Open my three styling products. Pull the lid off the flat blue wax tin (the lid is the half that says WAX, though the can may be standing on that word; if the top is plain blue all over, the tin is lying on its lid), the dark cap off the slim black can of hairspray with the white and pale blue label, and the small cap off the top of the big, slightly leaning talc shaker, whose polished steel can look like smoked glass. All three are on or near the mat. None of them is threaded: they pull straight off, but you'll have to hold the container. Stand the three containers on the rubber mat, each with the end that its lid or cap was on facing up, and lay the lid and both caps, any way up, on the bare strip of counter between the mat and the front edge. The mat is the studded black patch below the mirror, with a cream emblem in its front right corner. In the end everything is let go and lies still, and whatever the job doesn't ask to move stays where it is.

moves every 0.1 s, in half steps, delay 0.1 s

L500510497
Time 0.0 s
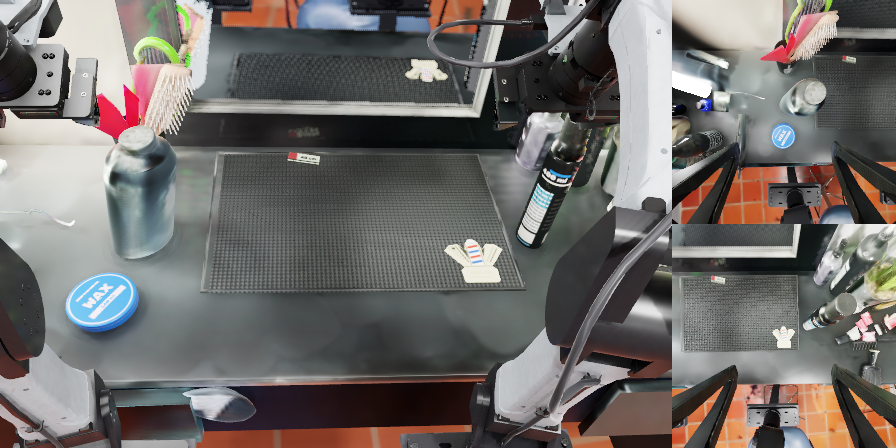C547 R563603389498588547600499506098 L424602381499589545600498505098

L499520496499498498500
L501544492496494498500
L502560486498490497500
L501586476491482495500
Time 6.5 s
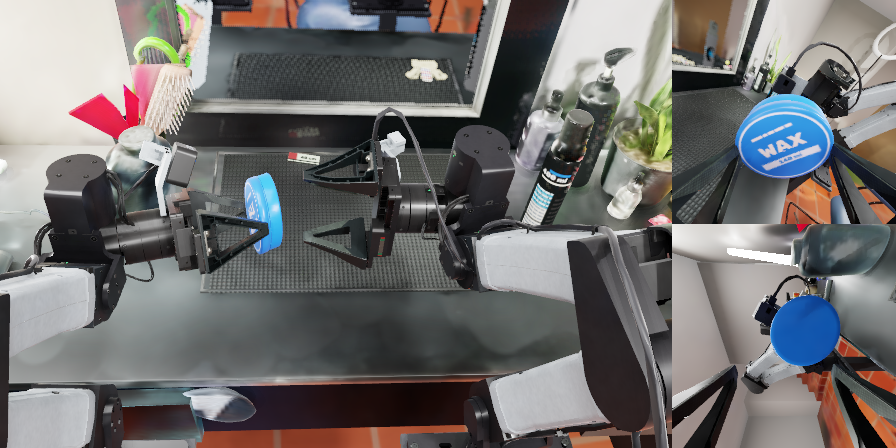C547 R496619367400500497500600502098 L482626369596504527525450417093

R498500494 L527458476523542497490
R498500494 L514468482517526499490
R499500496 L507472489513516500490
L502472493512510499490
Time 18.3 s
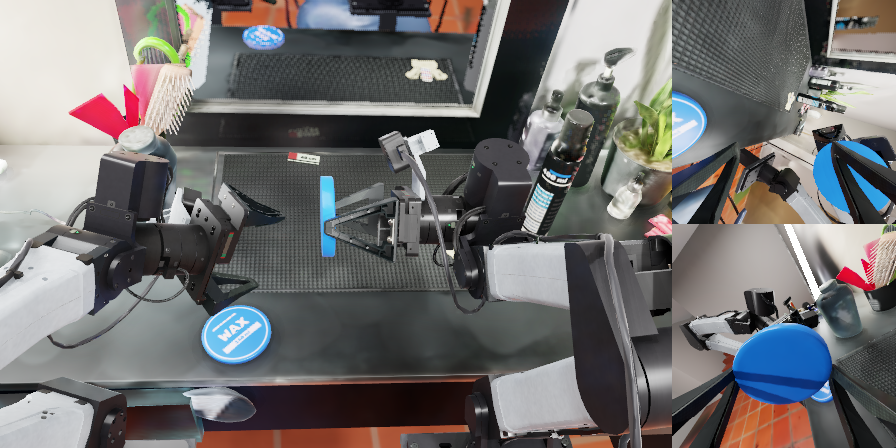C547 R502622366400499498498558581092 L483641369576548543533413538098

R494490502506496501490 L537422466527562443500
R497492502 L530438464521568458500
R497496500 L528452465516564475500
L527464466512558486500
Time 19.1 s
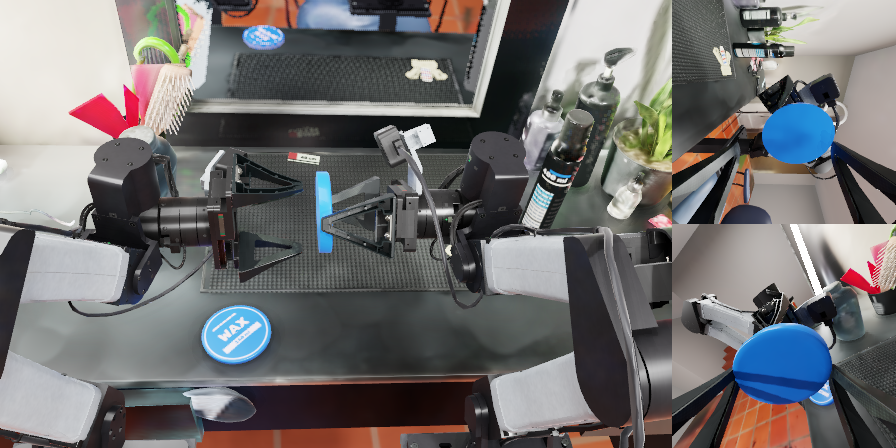C547 R501621366400499495495556583092 L494624367600501508500400503098

L503478500506506498500
L502480499507506499500
L502478499507506499500
L502478499509506498500
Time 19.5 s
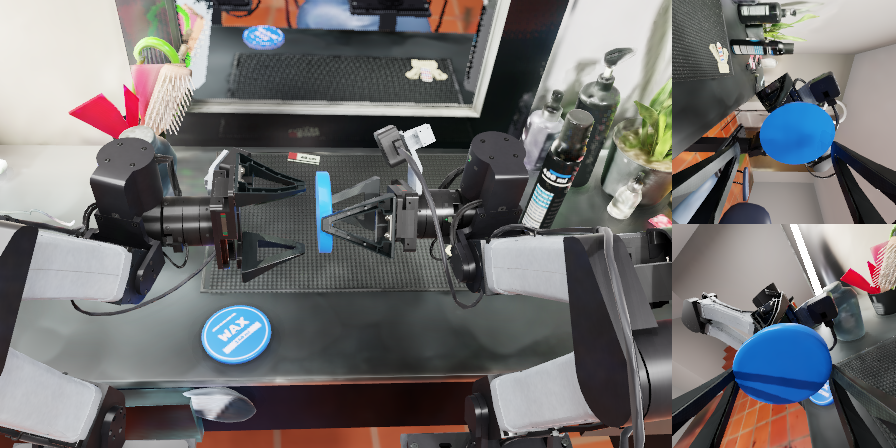C547 R501621366400499495495556583092 L495624367600500507500400503098

L502480499509506498500
L500486497507504499500
L500492500
L500496500
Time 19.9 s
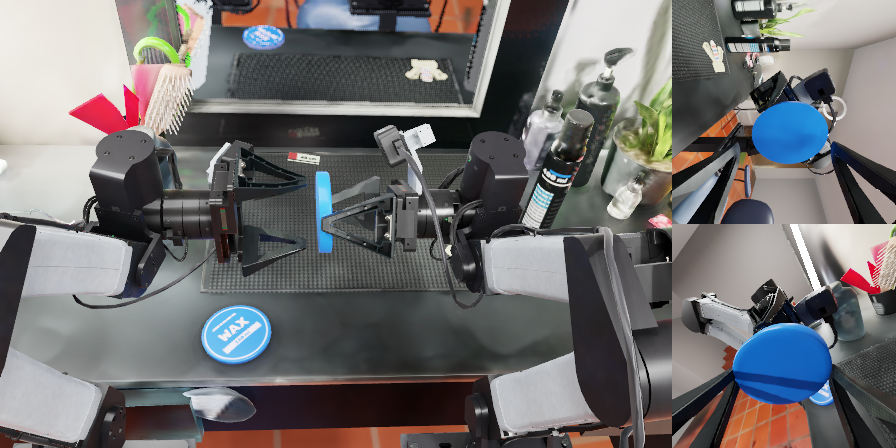C547 R501621366400499495495556583092 L495622367600499504499400501098

hold
hold
hold
L504494499
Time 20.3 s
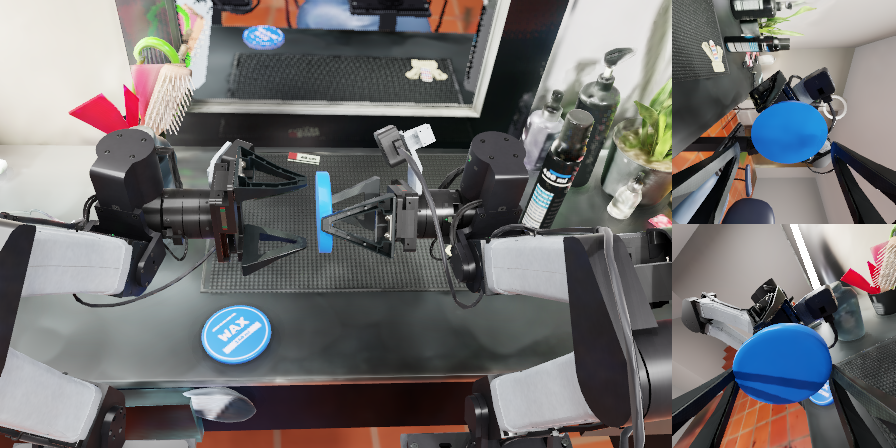C547 R501621366400499495495556583092 L495622367600499504499400500098

L509492498
L512492499500498497500
L513494500
L514498504496494498500
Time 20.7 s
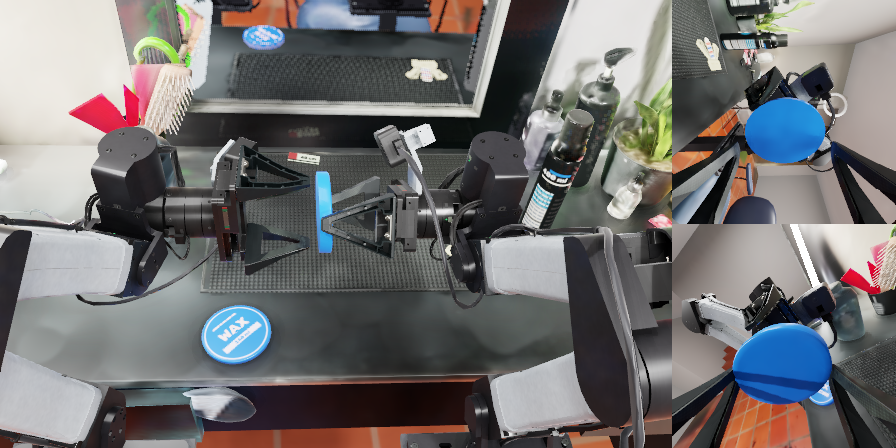C547 R501621366400499495495556583092 L496620366600499502499400498098

L513504507494494499500
L513504507494492499500
L515504509494492499500
L513504510494490499500
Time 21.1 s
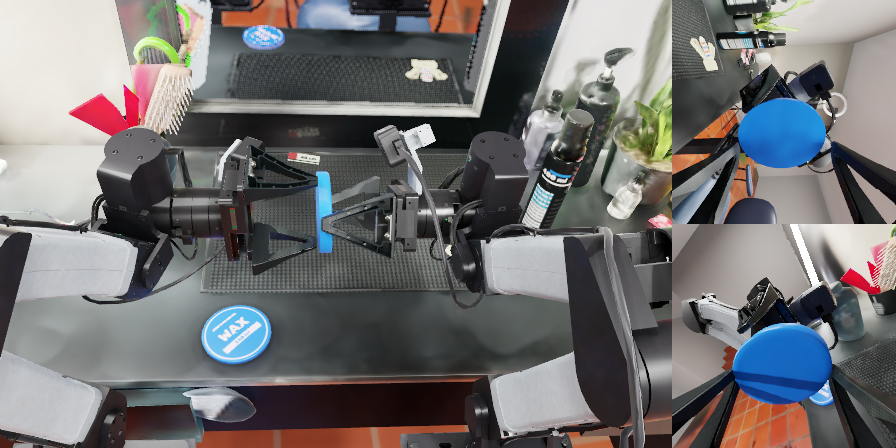C547 R501621366400499495495556583092 L499620365600498503498400498098

L513504510494490499500
L507504509494492499500
L505506509494494499500
L502506509494494499500
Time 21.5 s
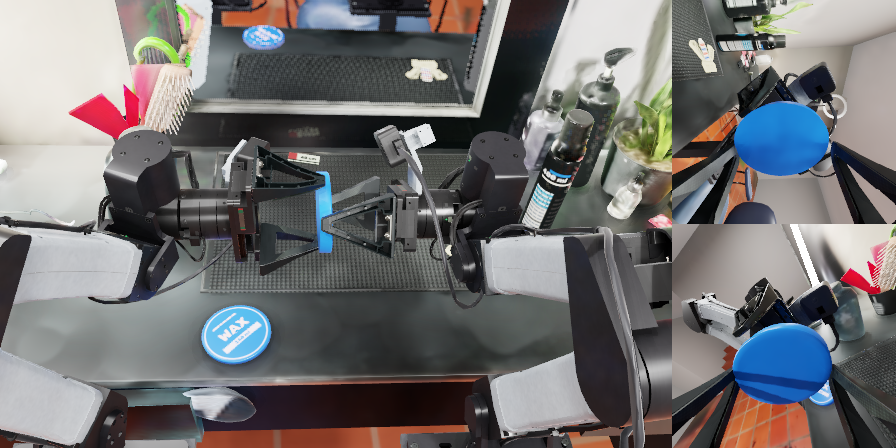C547 R501621366400499495495556583092 L500620365600498505498400498098

L502506506496494501500
L502506506496496501500
L501504504
L501504504
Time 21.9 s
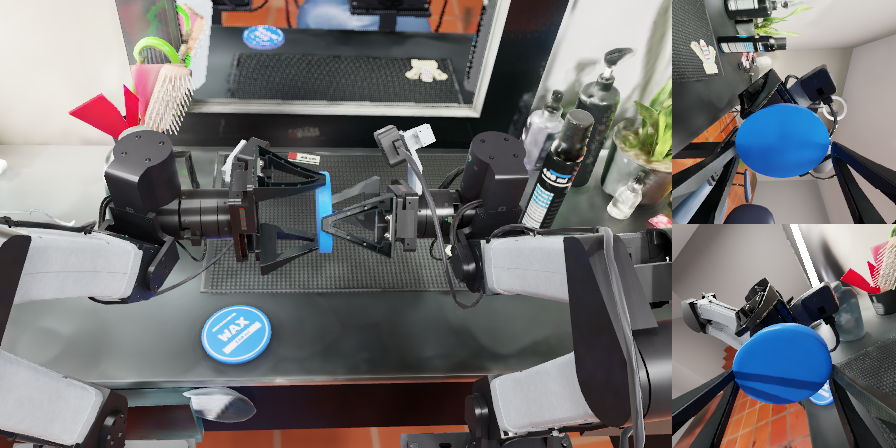C547 R501621366400499495495556583092 L501620366600498506498400498098

L501504502
hold
hold
hold
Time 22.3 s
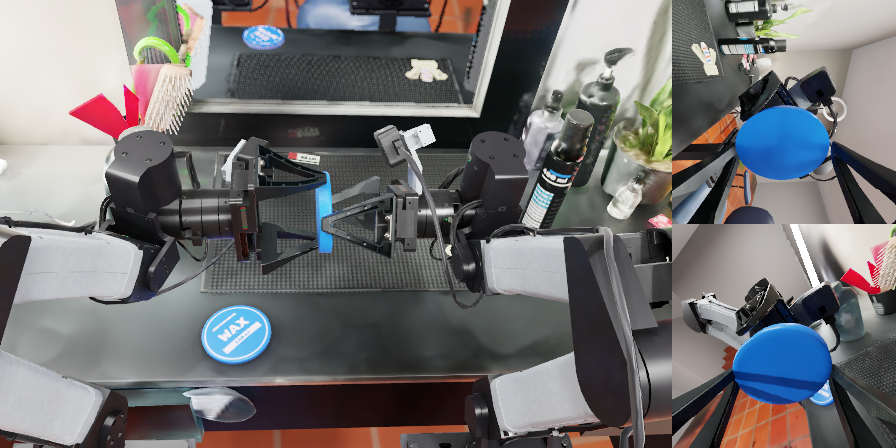C547 R501621366400499495495556583092 L501620366600498507498400498098

hold
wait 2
L500502500499500498460
L500502500499500498460
L499502498500500500460
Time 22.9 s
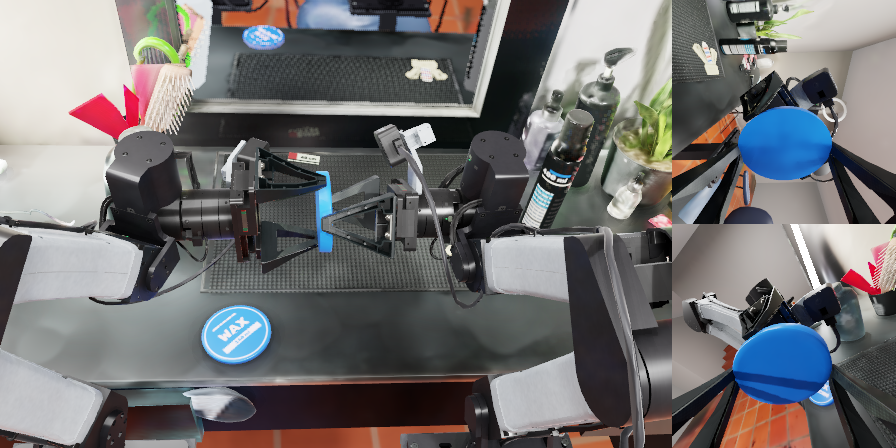C547 R501621366400499495495555583092 L501620367600498507498400499091

L499502498500500500460
L499502498500500500460
R502502499497500500514
R502502499497500500508
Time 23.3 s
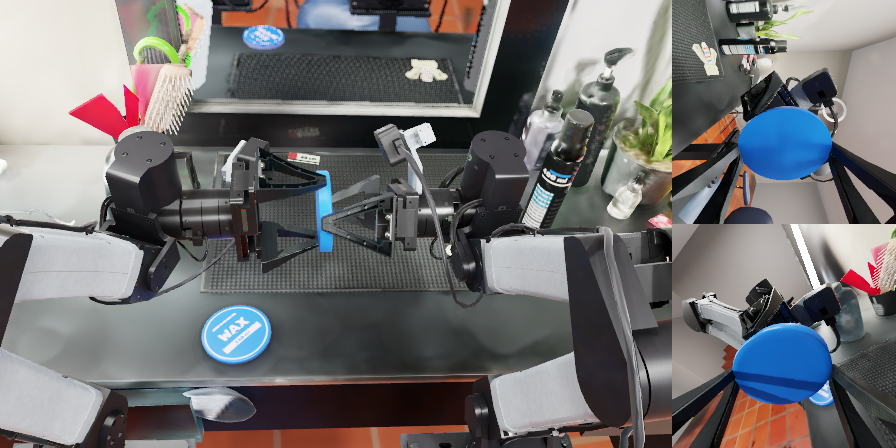C547 R501620366400499495495555583092 L501620367600498507498400499091

R502502499497500500507
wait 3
L494498499
L490500500502502499490
L482500499503504500490
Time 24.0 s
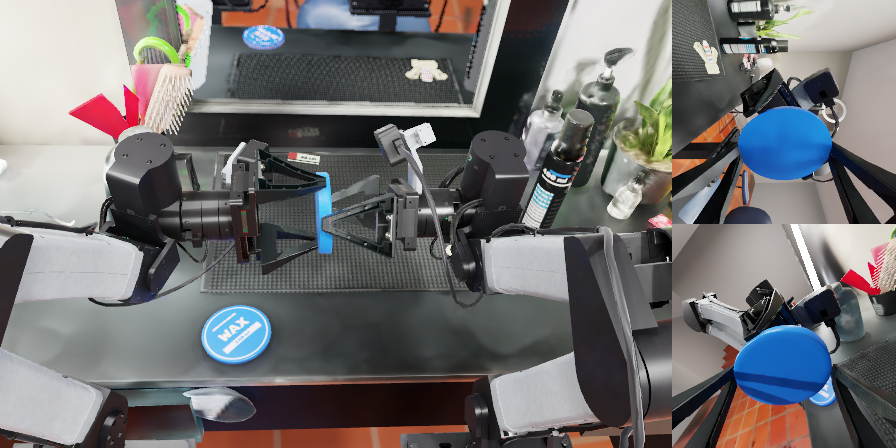C547 R501620366400499495495555583098 L501620366600498507498400500091

L473502498498508501490
L462504497497508502490
L458502495497510502490
L458502492497512502490
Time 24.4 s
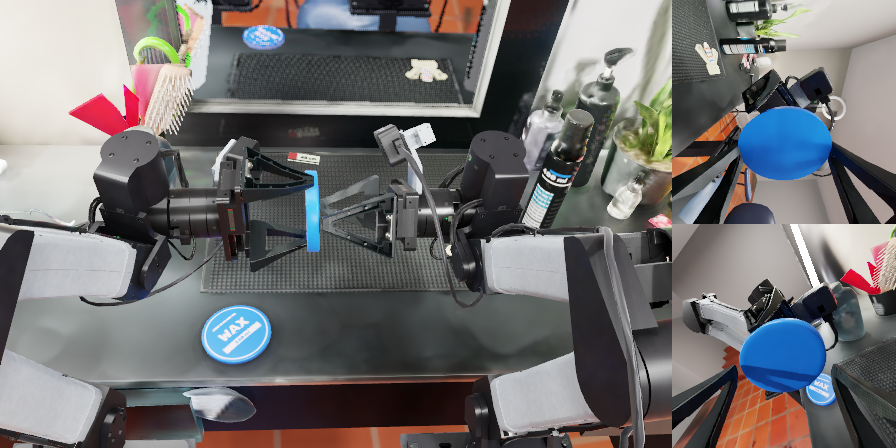C547 R501621366400499495495556583098 L497620367600498506498400499091

L459500489498512501490
L465502492498502501490
L472504494497490502490
L468514505499468508490
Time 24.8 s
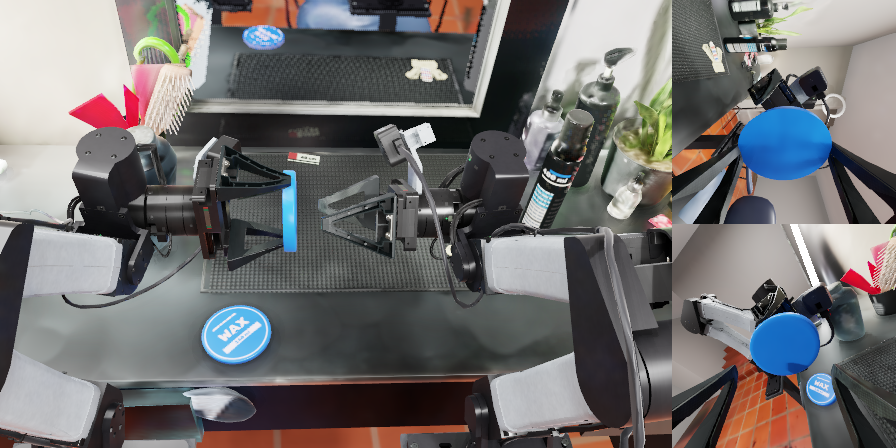C547 R501621366400499495495556583098 L491620367600498503499400499091

L458516518510450515490
L453536544522438538490
L454558564525434561490
L469570580535458587490
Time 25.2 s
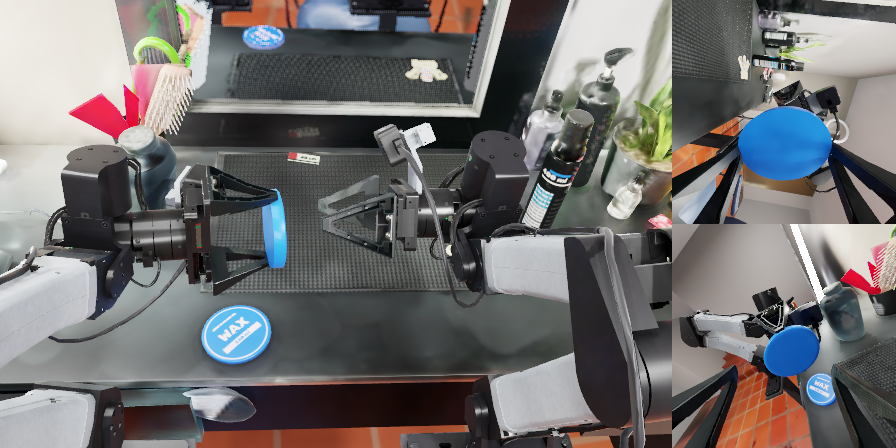C547 R501620366400499495495556583098 L486627365597509521506401515091

L485562594544484605490
L499560592542514612490
L500568587535530612490
L497560586531546608490
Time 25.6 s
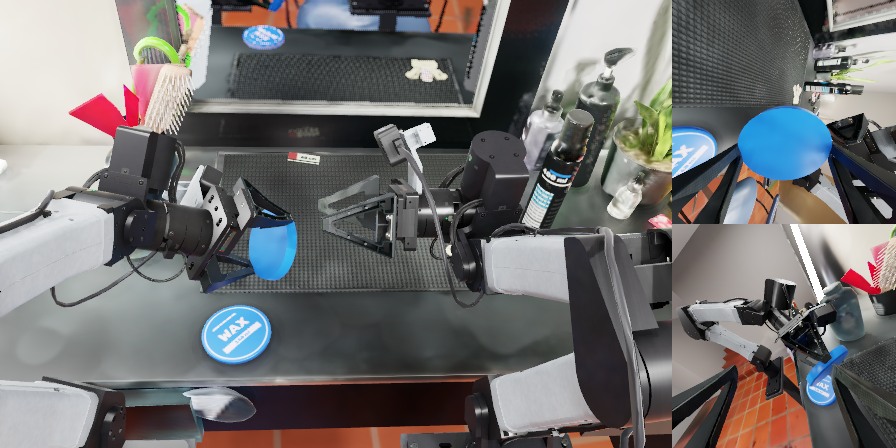C547 R501620366400499495495556583098 L484643373579552532549415518091

L496552585526556604490
L494540586521566598490
L493534585517572593490
L491524583511574583490
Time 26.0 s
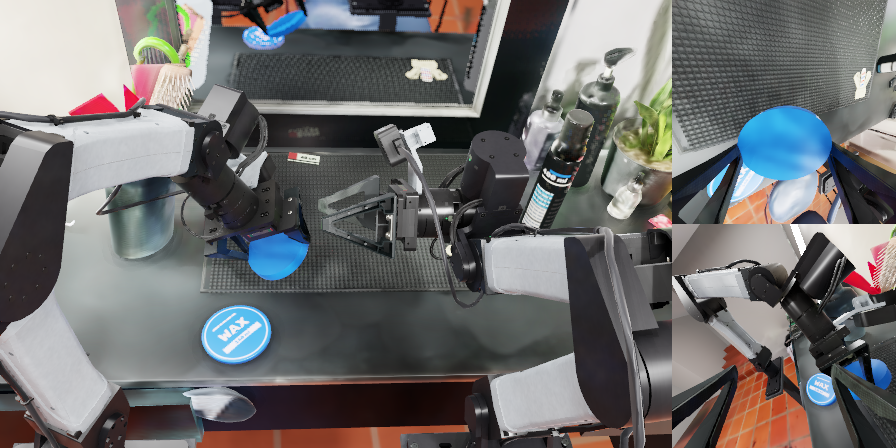C547 R501620366400499495495556583098 L485655383546588514589454497091

L489516577507572576490
L489528567506560559490
L490544556505550545490
L488552533502532529490
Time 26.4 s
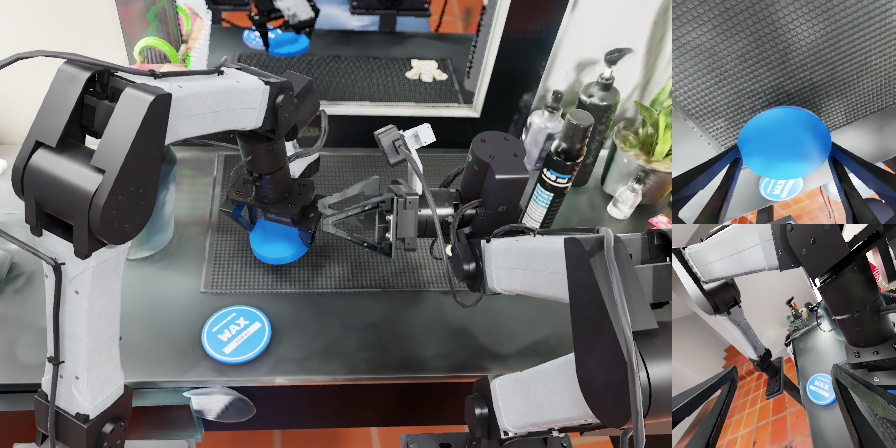C547 R501621366400499495495556583098 L486662394509600502592492461091

L490554520502520519490
L496536514503512508490
L495530504502508506490
L494524492497506505490
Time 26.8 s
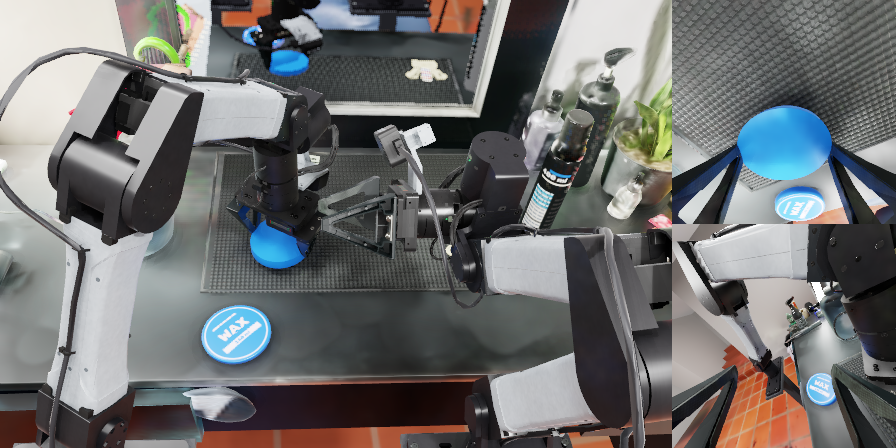C547 R501621366400499495495556583098 L486670398502600503588500453091

L494518492495504507490
L495512494497504505514
L496508495498502504509
L496508495498502504508
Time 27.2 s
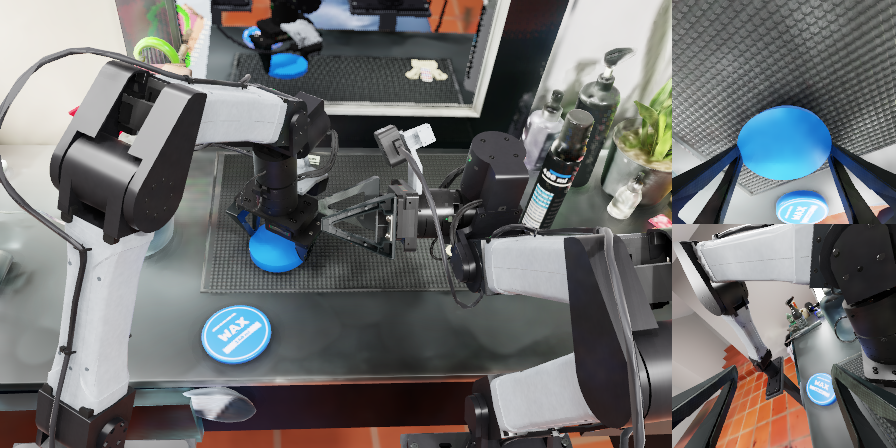C547 R501621366400499495495556583098 L485671398501600503588501452091

L498508494
L498508494
L496508495
L496508495
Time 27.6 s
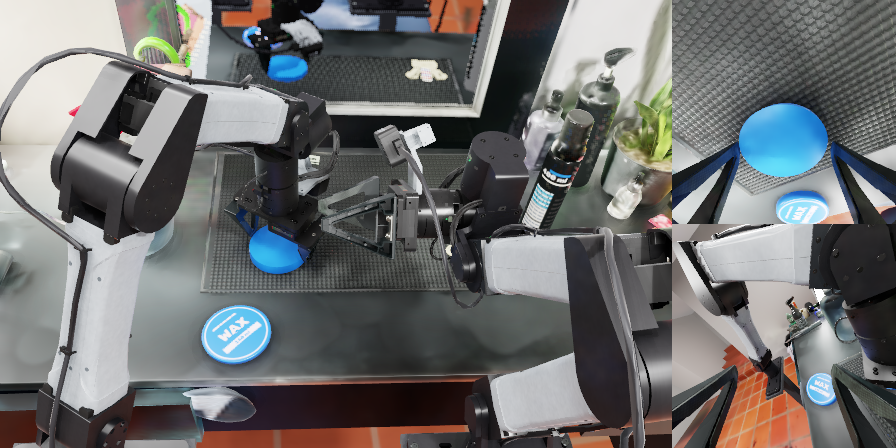C547 R501621366400499495495556583098 L485671398500600503587501451098

L496506495
L498504497
hold
hold
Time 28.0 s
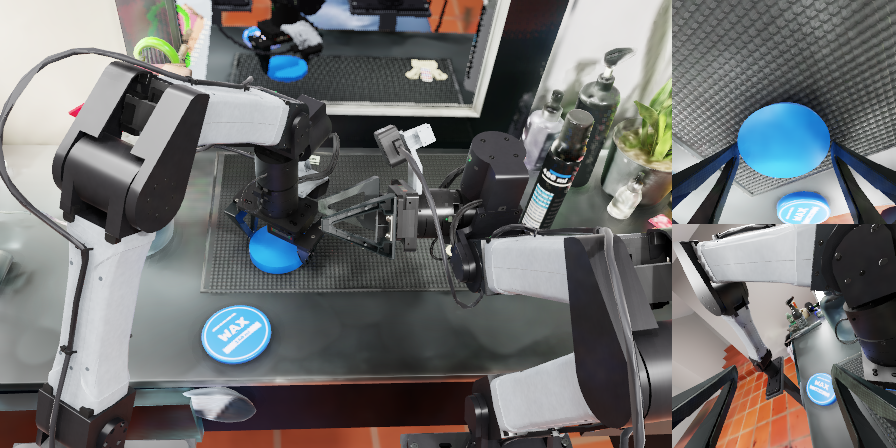C547 R501621366400499495495556583098 L485672398499600502587502451098

hold
R498498504500506500500
R498496507499512498500
R498492517496528495500 L500492500
R497488525500542490500 L500484500
R499486531507556479500 L501466502
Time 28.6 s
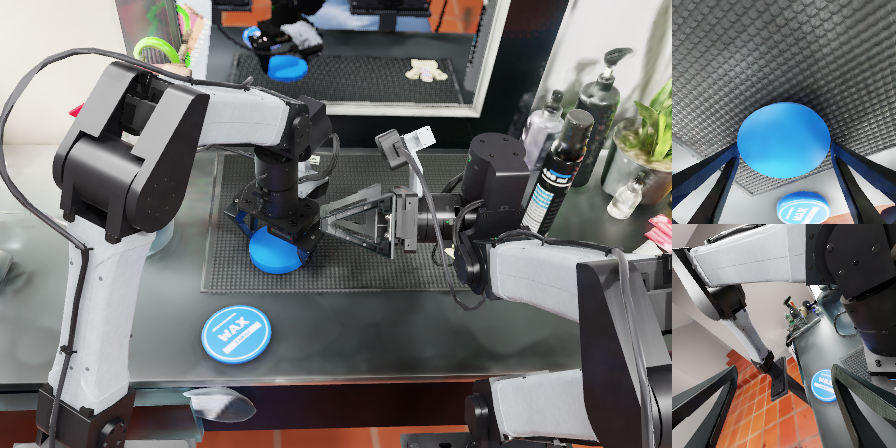C547 R501621365400501500501564577098 L485672397499600502587502451098

R503484536511564469500 L503448508
R517478538522566450500 L522426518513502490500
R530476538527564438500 L538410529522504483500
R552482530534554420500 L576412529537512466486
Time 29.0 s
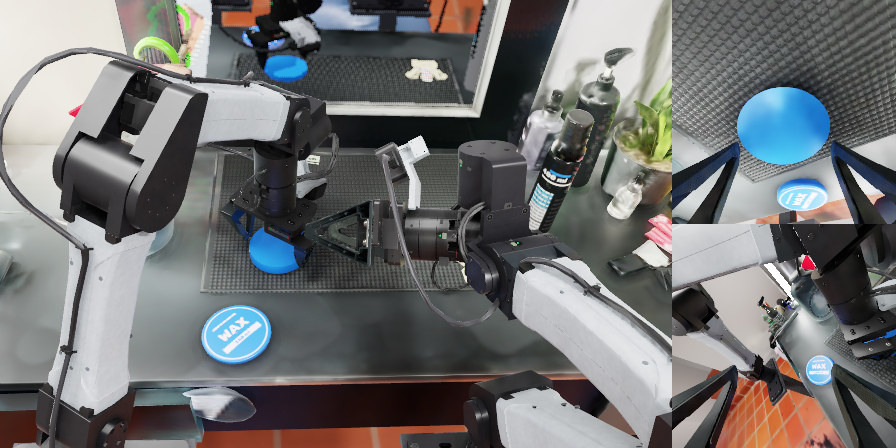C547 R501624363405523523533569565098 L484670395497600498587502451098

R570488521535546409500 L610414530549518449486
R585486517540534405500 L640422522558524434493
R594484513542524408500 L648438503554530430500
R588482515539514421500 L650446494550534428500
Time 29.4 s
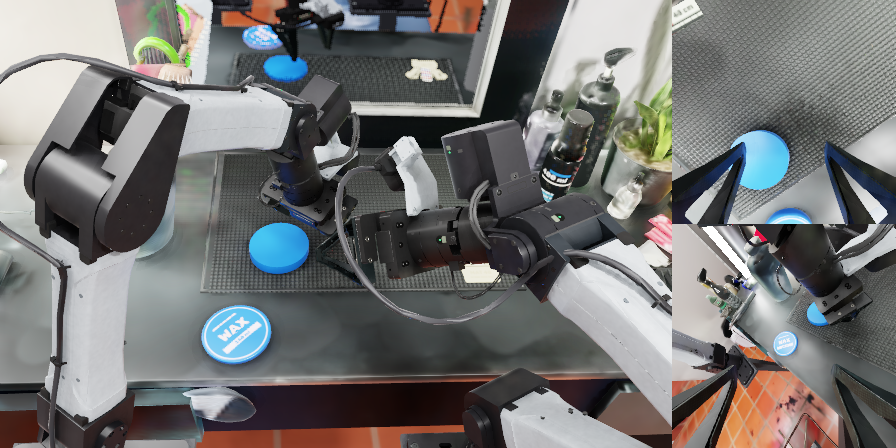C547 R511626358430561537568541560098 L502661402523593527581496442085

R578478512535508432500 L651448488546538429500
R556476517530504451500 L650446487546540429500
R540476519526502465500 L650444487547542430500
R526478520518504478500 L647462483545544434500
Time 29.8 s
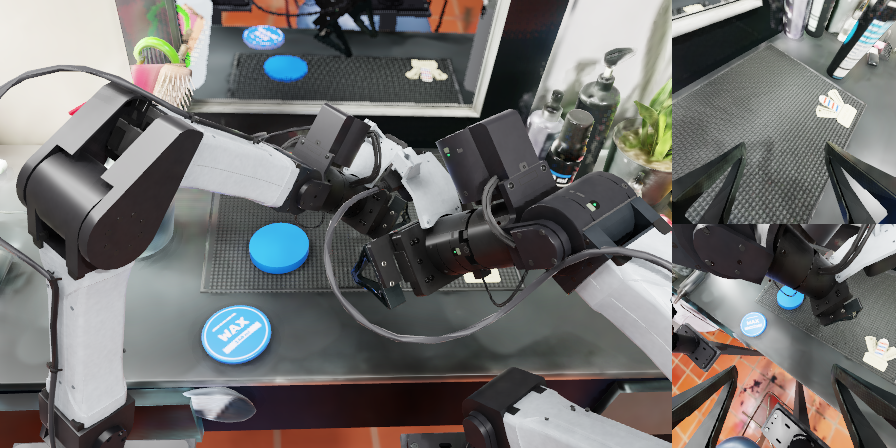C547 R521626356453576545578511562098 L528653405564560547565490425085

R515478519514502486500 L644490479540546441500
R508478517512502493500 L632500477538546448500
R503478513509500495500 L629490483539544452500
R501478512508500497500 L616466495530534461500
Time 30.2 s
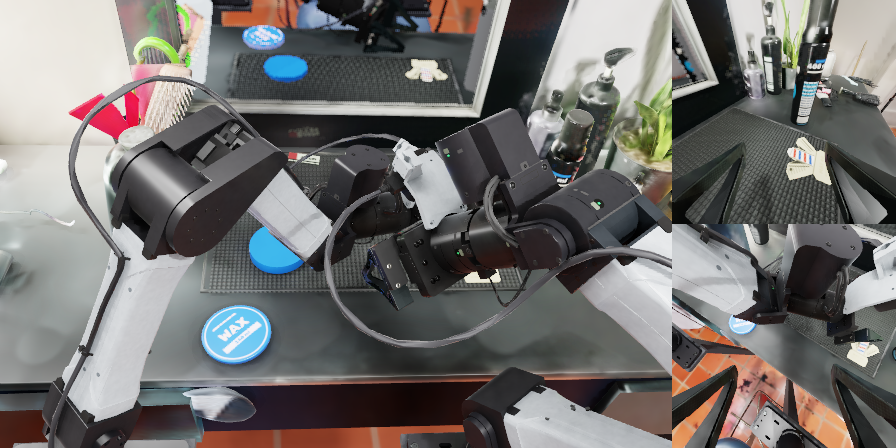C547 R523626356458577549579504562098 L549651404587524544546494412085

R501478512509500498500 L601454502523526471500
R500484510506500498500 L572452504514516482500
R499492506 L551454506510510487500
R498494504 L529462505507508489500
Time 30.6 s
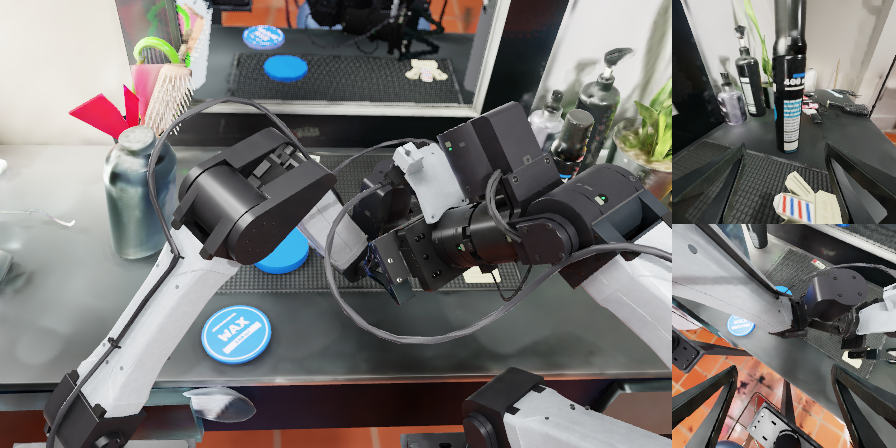C547 R524624357459576550579501562098 L565651405594506534534500406085

L518470504504506492500
L513478500502506493500
L511476501502504493500
L511474501502504493500
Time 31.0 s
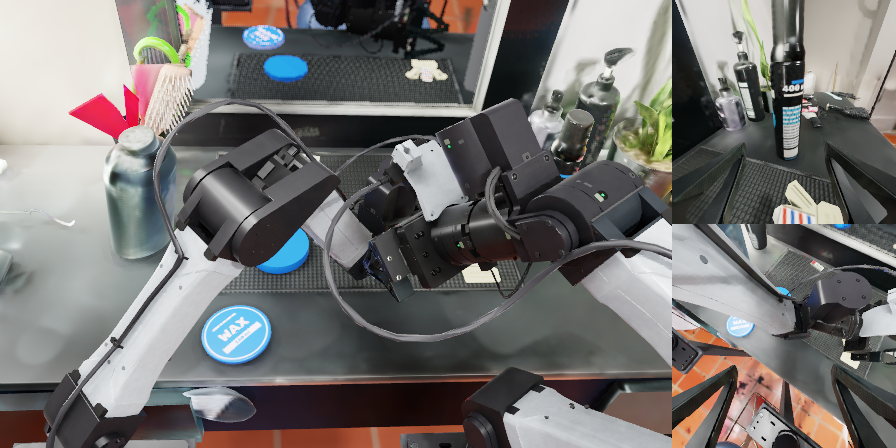C547 R524623358459576551579500562098 L567650405594504533533501406085

L511472501502504493500
L510476500502504496500
L506486498
L503492498
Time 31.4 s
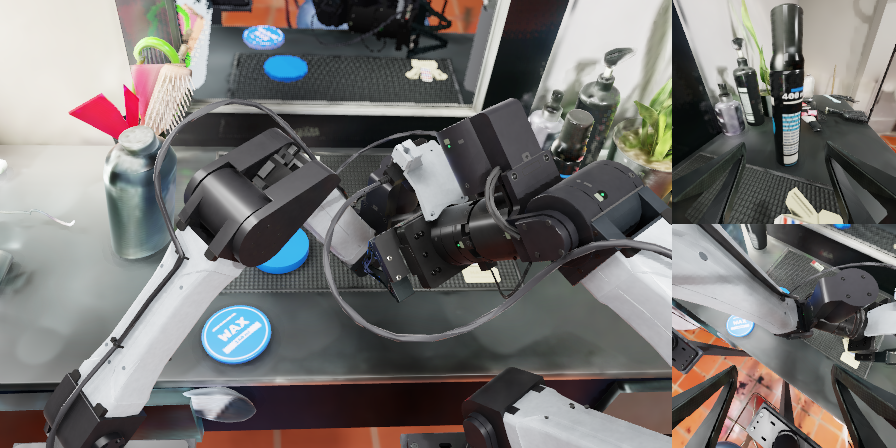C547 R524623358459576551579500562098 L568648406595501532532501405085

L502496499
L502496499
L500496500
L500496500
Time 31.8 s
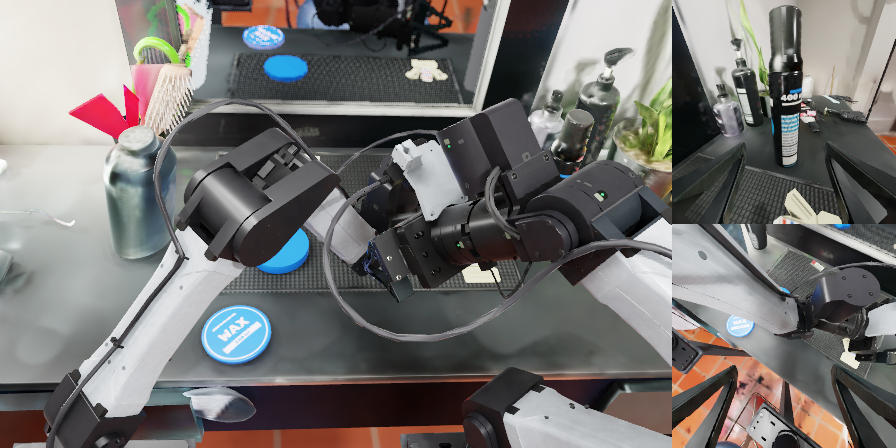C547 R524623358459576551579500562098 L568647405595501531531501405085

L500494500
L500494500
L500494500
L500494500
L500494500
L498494501
L508494504
L521496507
L543496512
L559510520
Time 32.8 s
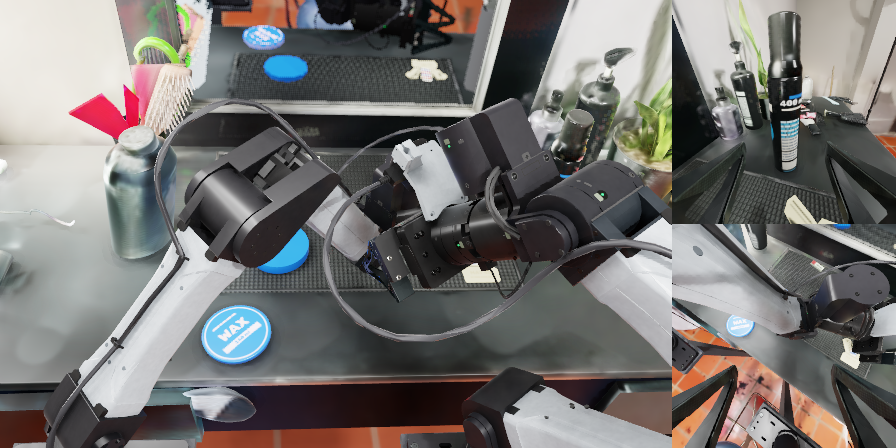C547 R524623358459576551579500562098 L570646406595501531531501405085

L569528522
L569538527
L562532527
L552526528498496501500
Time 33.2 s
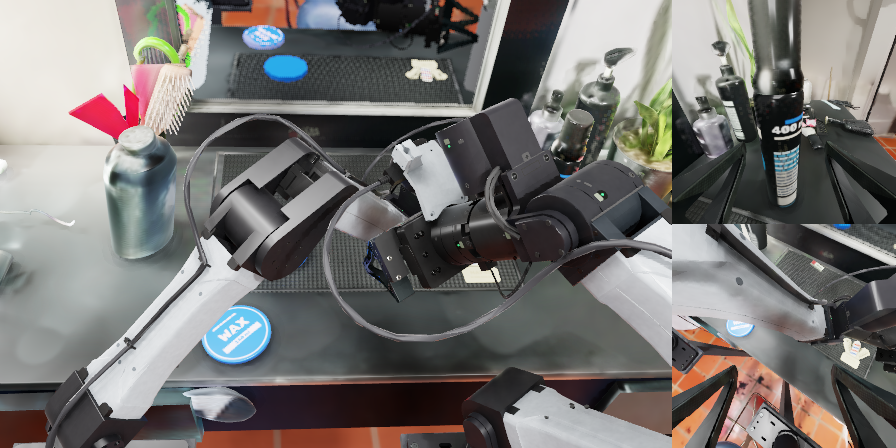C547 R524623358459576551579500562098 L583644408596500528528501404085

L536524523
L525528519
L511532514497494502500
L505532509497494502500
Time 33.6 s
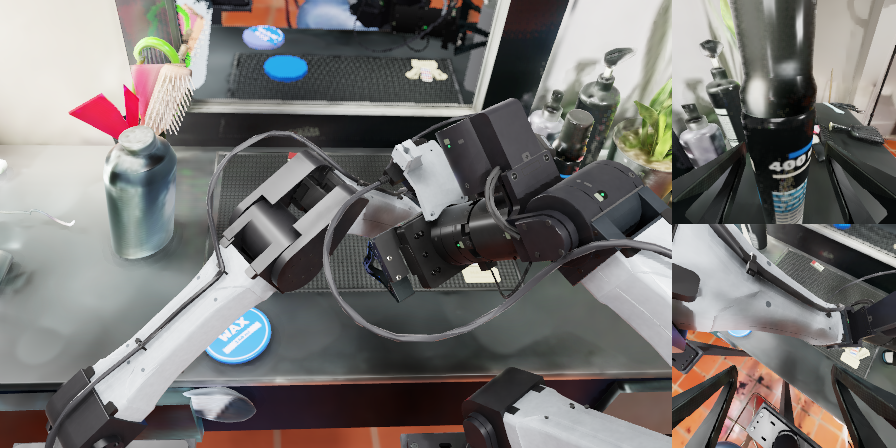C547 R524623358459576551579500562098 L590643411596499528528502404085

L501534507497496502500
L501534507497496502500
L499534508497496502500
L499534508497496502500
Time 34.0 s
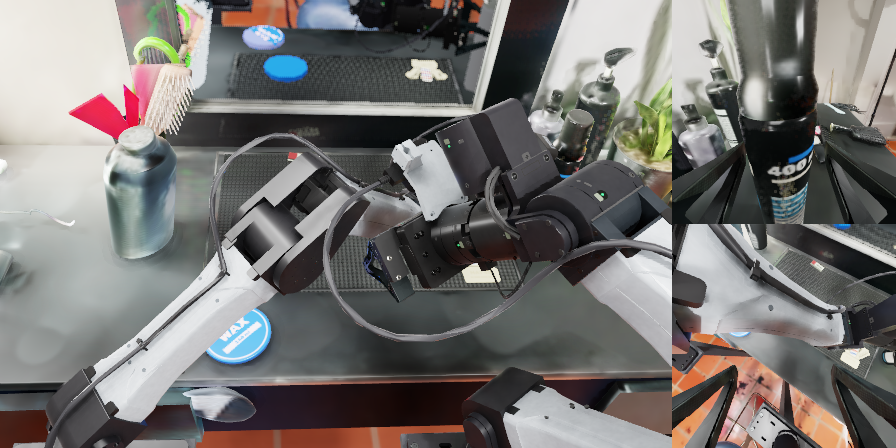C547 R524623358459576551579500562098 L590643411596499529529502404085

L499528506
L498514504
hold
L498494501
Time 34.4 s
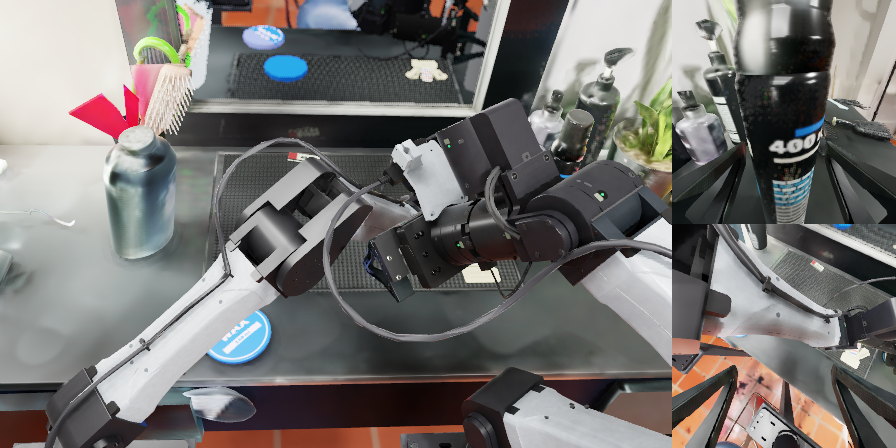C547 R524623358459576551579500562098 L590648412595501530530500405085

L500496500
hold
hold
L500498500500500500460
L500498500500500500460
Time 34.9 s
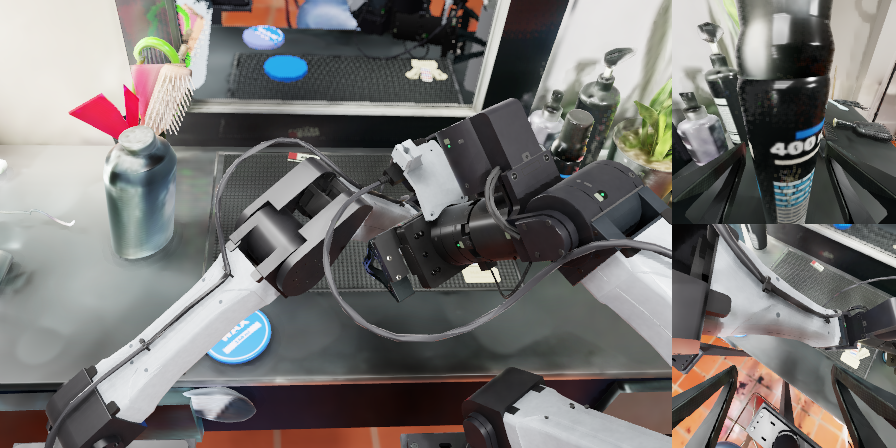C547 R524623358459576551579500562098 L590647412595500530530501405074

L500498500500500500460
L500498500500500500460
L500498500500500500460
L500498500500500500460
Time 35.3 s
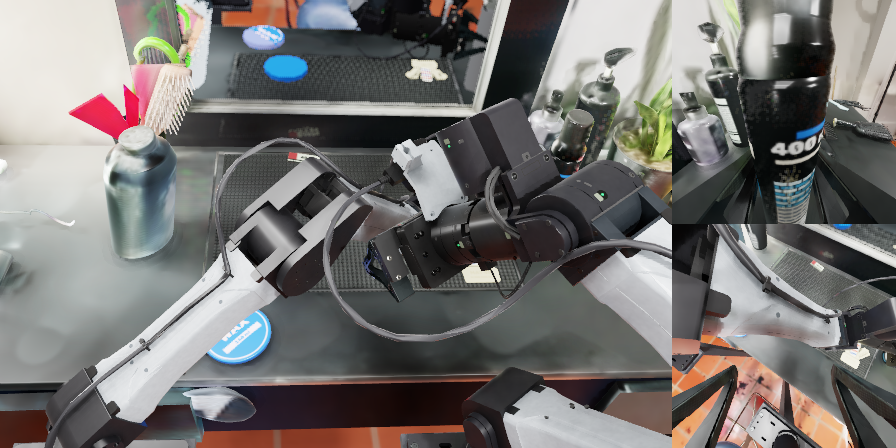C547 R524623358459576551579500562098 L590647412595500530530501405051

L500486500
L500474500
L489454496500504500490
L478434492500508500490
L440430481501518502490
L408426468503530498490
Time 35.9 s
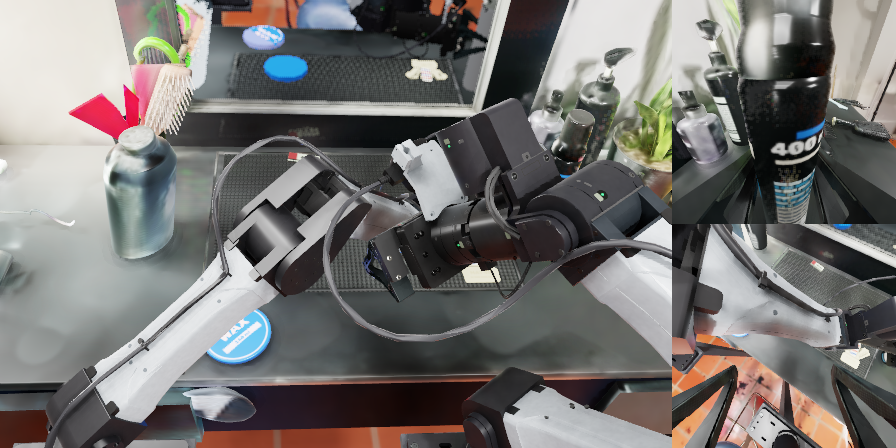C547 R524623358459576551579500562098 L589647411596503529529500404051

R506494508503506500477 L372422463506532495490
R512486516503510500477 L348420465506530495490
R529468541503526500489 L334428467506522495490
R544454559503540500500 L343422456509520493490
